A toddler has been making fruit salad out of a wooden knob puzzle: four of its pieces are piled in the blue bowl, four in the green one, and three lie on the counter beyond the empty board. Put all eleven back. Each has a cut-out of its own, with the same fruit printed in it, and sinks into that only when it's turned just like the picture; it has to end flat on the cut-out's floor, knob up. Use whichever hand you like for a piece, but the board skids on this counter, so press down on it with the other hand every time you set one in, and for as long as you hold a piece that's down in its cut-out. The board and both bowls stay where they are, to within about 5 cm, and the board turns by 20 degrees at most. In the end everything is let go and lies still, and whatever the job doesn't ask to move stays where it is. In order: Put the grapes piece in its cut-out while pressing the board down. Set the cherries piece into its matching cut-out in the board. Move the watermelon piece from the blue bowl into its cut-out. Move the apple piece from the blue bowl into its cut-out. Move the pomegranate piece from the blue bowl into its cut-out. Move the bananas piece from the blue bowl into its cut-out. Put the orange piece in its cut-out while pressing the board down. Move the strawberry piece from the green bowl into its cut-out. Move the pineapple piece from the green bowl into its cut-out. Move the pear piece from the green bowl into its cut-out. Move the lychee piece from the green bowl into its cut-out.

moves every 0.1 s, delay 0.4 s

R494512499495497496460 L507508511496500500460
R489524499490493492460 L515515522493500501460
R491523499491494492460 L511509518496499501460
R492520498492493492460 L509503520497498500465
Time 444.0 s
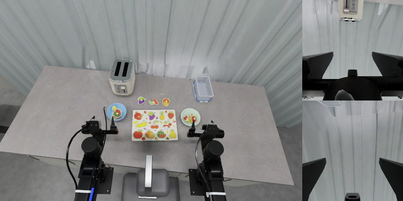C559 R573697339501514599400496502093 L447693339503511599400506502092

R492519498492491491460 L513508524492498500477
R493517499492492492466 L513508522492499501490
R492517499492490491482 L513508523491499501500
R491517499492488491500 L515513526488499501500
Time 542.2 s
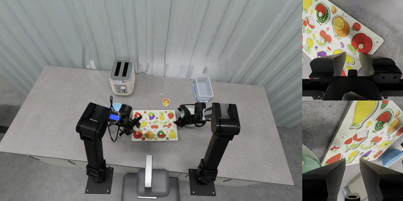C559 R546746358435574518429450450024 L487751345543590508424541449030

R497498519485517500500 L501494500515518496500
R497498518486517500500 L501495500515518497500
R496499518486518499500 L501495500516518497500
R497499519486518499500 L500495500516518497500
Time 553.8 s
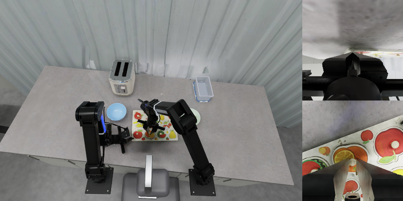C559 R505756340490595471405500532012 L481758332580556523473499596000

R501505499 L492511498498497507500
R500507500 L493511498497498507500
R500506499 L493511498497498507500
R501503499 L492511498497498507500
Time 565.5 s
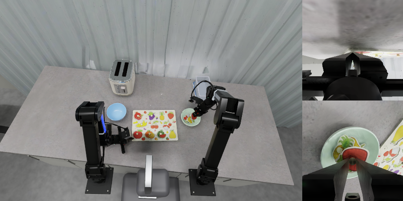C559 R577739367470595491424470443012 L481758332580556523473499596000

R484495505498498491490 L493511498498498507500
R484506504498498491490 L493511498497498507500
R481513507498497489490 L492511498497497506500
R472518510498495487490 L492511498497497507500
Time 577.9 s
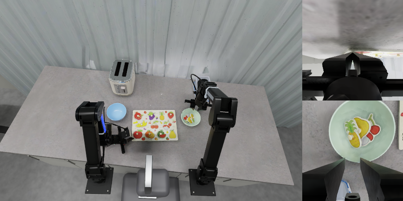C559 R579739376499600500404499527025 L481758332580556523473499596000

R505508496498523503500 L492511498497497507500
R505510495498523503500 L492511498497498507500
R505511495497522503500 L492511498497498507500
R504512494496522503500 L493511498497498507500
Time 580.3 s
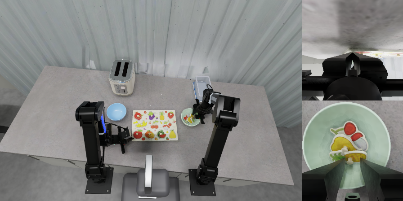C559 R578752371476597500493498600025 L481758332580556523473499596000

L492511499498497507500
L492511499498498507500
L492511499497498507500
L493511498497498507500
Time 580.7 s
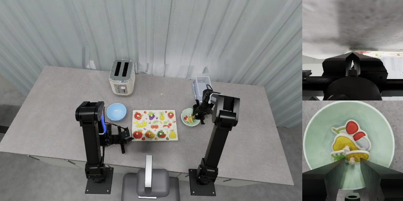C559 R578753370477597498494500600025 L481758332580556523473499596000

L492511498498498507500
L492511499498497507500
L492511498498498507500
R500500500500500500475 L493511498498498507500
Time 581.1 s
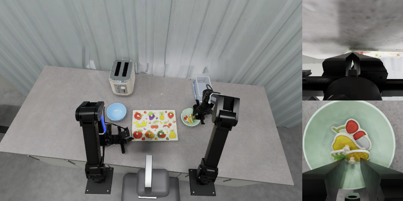C559 R578753370477597498494501600025 L481758332580556522473500596000

R500500500501500500475 L493511498497498507500
R500500500501500500487 L492511498497498507500
R500500500500500500489 L492511498497497507500
R499491499500500500489 L493511498498498507500
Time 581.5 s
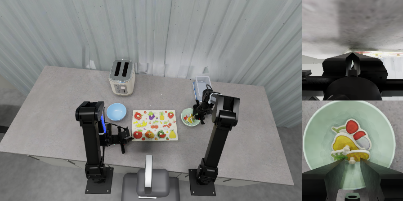C559 R578753370477597498494501600019 L481758332580556523473499596000

R498482500500500500489 L493511498498498507500
R494474501502495500490 L492511498498497507500
R490471502503489501490 L492511499498497507500
R487476502504483502490 L492511498497497507500
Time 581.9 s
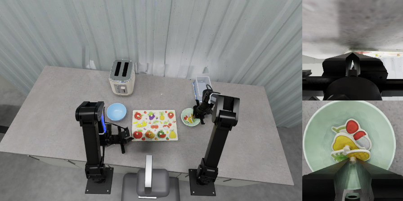C559 R578753370477597498494501600011 L481758332580556522473499596000

R485480502505480502490 L493511498497498507500
R485485501506478503490 L493511498497498507500
R487487502507477503490 L492511498497497507500
R488490503507477503490 L492511499497497507500
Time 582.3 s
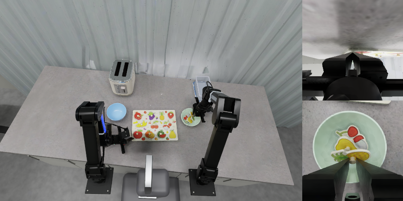C559 R576746370477597498486499599011 L481758332580556523473499596000

R487491504507477503490 L492511499497498507500
R486491504507477503490 L492511498497498507500
R486491504508477503490 L493511498497498507500
R486492504508477503490 L493511498498498507500
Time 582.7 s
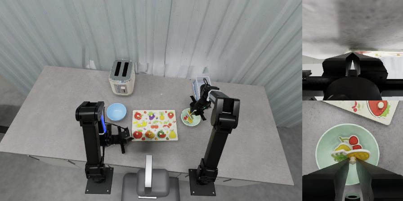C559 R572741370475597497462493592011 L481758332580556523473499596000

R486492504508477503490 L492511498498497507500
R486493504508477503490 L492511499498497507500
R485494504508477503490 L492511498497497507500
R485494504509477504490 L493511498497498507500
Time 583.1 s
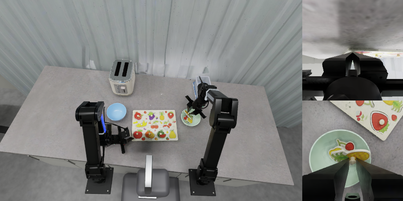C559 R567740370473596497439486578011 L481758332580556522473499596000

R485494505509477504490 L493511498497498507500
R485495505509478504490 L492511498497497507500
R484496505509478504490 L492511499497497507500
R484497505510477504490 L492511498497498507500
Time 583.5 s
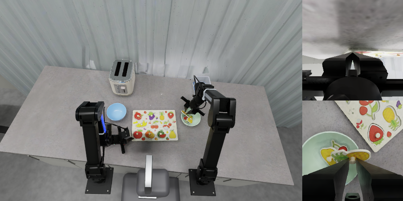C559 R562739371471596496421479557011 L481758332580556523473499596000

R484497505510477504490 L492511498497498507500
R484498505510477504490 L493511498497498507500
R484499504509477504490 L493511498498498507500
R484500504509478504490 L492511498498497507500
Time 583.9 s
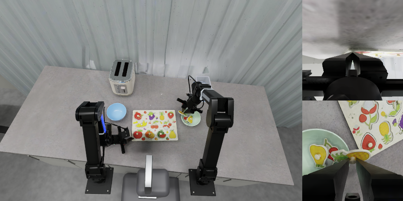C559 R558738371469595496410472533011 L481758332580556523473499596000

R484501504510478504490 L492511499498497507500
R484500505510478504490 L492511498497497507500
R484501504510477504490 L493511498497498507500
R483502503510477505490 L493511498497498507500
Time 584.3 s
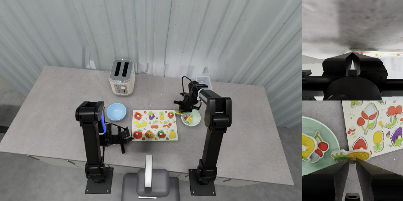C559 R553738371467594497406467505011 L481758332580556522473499596000

R483502504510478505490 L492511498497497507500
R483503503510478505490 L492511498497497507500
R484503503510478504490 L492511499497497507500
R484503503510477504490 L492511498497498507500
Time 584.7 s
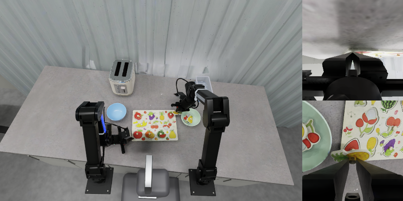C559 R548739372465594497409466477011 L481758332580556523473499596000

R483504503510477505490 L493511498497498507500
R483504503510478505490 L493511498497498507500
R483503503511478505490 L492511498498497507500
R483504503511478505490 L492511499498497507500
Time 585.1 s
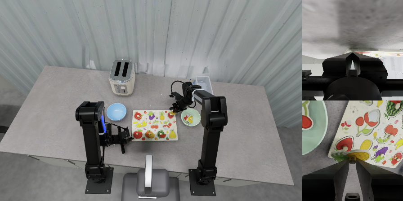C559 R544741373463593498419467451011 L481758332580556523473499596000

R484505502510478505490 L492511498497498507500
R484505502510478505490 L493511498497498507500
R484505501510478505490 L493511498497498507500
R483505501511478506490 L492511498498497507500
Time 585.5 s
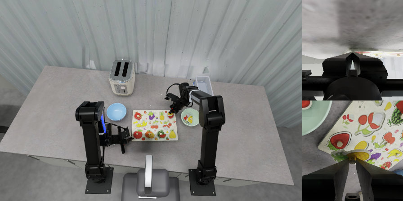C559 R539742373461592498436472429011 L481758332580556523473499596000

R484506501511478506490 L492511498498497507500
R485507502511478505490 L492511499497497507500
R485507501511478505490 L493511498497498507500
R484509500510480505490 L493511498497498507500
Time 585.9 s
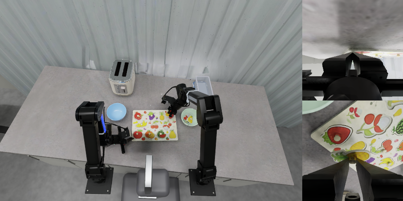C559 R535745373459591498457479412011 L481758332580556523473499596000

R485510500509482505490 L492511498497497507500
R486509500507485505490 L492511499497497507500
R489504500505490505490 L492511498497498507500
R491503500503494505490 L492511498497498507500
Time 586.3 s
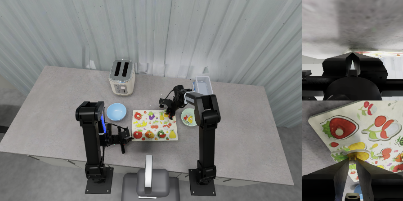C559 R531748374457590499481490402011 L481758332580556523473499596000

R492504499502495504490 L493511498497498507500
R492506498502495504490 L493511498497498507500
R492507498502495504490 L492511498497497507500
R492506499502495504490 L492511498497497507500
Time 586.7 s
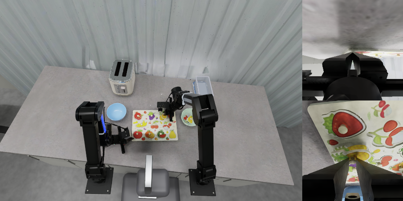C559 R529752374456590499496497400011 L481758332580556523473499596000

R492504499502496504490 L492511499498497507500
R493501499501497504490 L493511498498498507500
R494499499500498504490 L493511498497498507500
R494498499500499504490 L492511499497497507500
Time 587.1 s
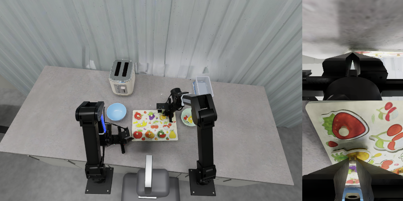C559 R528755373455590499500499400011 L481758332580556522473499596000

R494497499500499504490 L492511498497497507500
R494497499500499504490 L492511498497497507500
R496498499 L492511498498498507500
R498499500 L492511498498498507500
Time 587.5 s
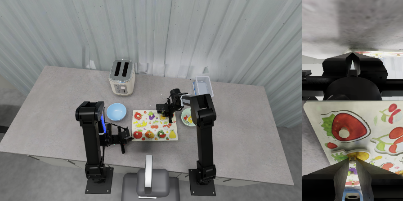C559 R527756373455589499502500400011 L481758332580556523473499596000

L493511498498498507500
L493511498497498507500
L493511498497497507500
L492511498497497507500
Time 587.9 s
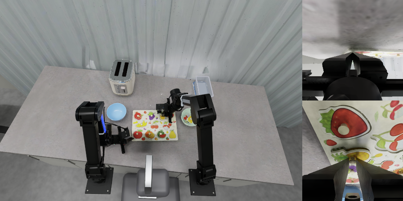C559 R526755373453588499503500400011 L481758332580556523473499596000

R500501500498503500490 L492511499497497507500
R499502500497505500490 L492511499497498507500
R499503500497505500490 L492511498497498507500
R499503501498503500490 L492511498498498507500
R499505501 L493511498498498507500
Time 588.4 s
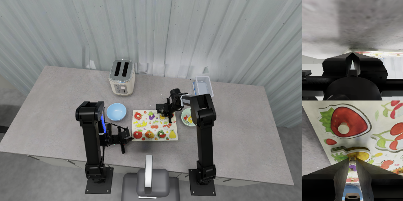C559 R526755373452588499503500400011 L481758332580556523473499596000

R499506501 L493511498498498507500
R499504501 L492511499498497507500
R500503500 L492511499498497507500
R501502500 L492511499498497507500
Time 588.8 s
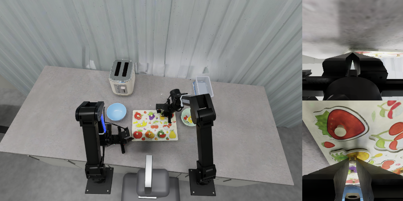C559 R526756373452588498499498400011 L481758332580556522473500596000

L493511498497498507500
L493511498497498507500
L492511498497497507500
L492511499497497507500
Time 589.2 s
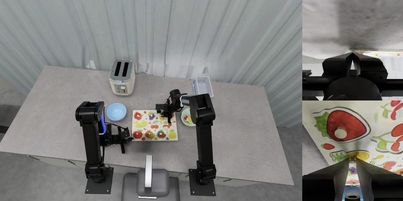C559 R525757373452587498499498400011 L481758332580556523473499596000

L492511499498498507500
R500500500500500499519 L492511498497498507500
R500499500500500499519 L493511498497498507500
R500498500500500500516 L493511498498498507500
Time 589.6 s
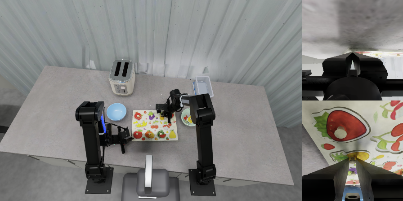C559 R525757373452588498499498400011 L481758332580556523473499596000

R501497502 L492511498498497507500
R501490502 L492511499498497507500
R501484502 L493511499497498507500
R506478503501500500500 L493511498497498507500
R512475504502500499500 L492511498497497507500
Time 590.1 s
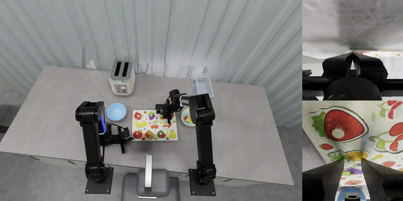C559 R525757372452588498499497400029 L481758332580556522473499596000

R524476503502499497500 L492511499498497507500
R532478503501498496500 L492511499498497507500
R529482502501498496500 L492511499497498507500
R531484501500498495500 L492511498497498507500
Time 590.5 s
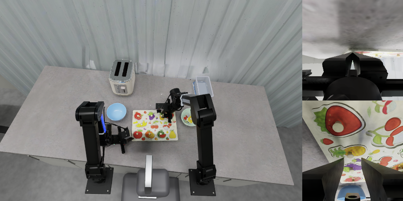C559 R526753372453588497498496400029 L481758332580556522473499596000

R533485501500497495500 L493511498497498507500
R535486502501498495500 L493511498498498507500
R537487501501497494500 L492511498498497507500
R536487501501497494500 L492511499498497507500
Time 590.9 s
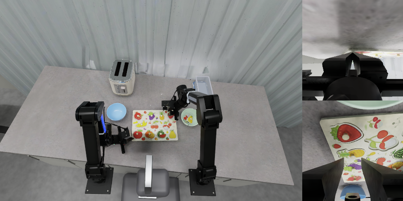C559 R537747373458591497498496400029 L481758332580556522473499596000

R536488501500497495500 L492511499497497507500
R537488502500497495500 L493511498497498507500
R538489501500497494500 L493511498497498507500
R536492500500497494500 L492511498497498507500
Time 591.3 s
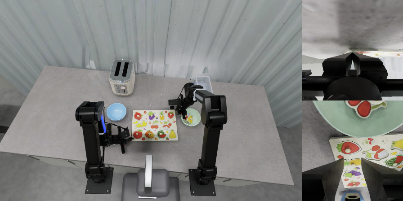C559 R550744374465594496499495400029 L481758332580556523473499596000

R531494499499497495500 L492511498497497507500
R525495500500498497500 L493511498498498507500
R520497500500498498500 L493511498498498507500
R516497500499498498500 L492511498498497507500
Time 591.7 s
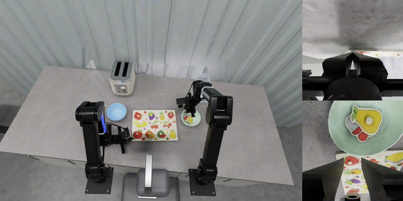C559 R564741375473596495501495400029 L481758332580556522473499596000

R513497500 L492511499498497507500
R507498499 L492511499497497507500
R507499499 L493511498497498507500
R507499500 L493511498497498507500
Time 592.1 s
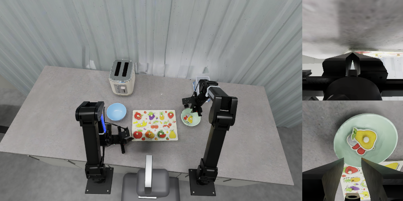C559 R573739375478597494502494400029 L481758332580556523473499596000

R508498501500499500500 L492511498497497507500
R508499500 L492511498497497507500
R508499500500499499500 L492511499497498507500
R506499500 L492511498497498507500
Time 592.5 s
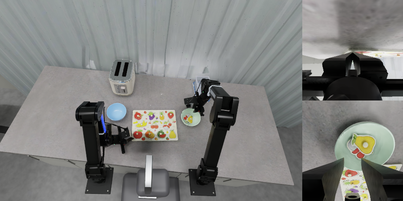C559 R576739375479598493502493400029 L481758332580556523473499596000

R503498500 L493511498497498507500
L493511498498498507500
L492511498498497507500
L492511499498497507500
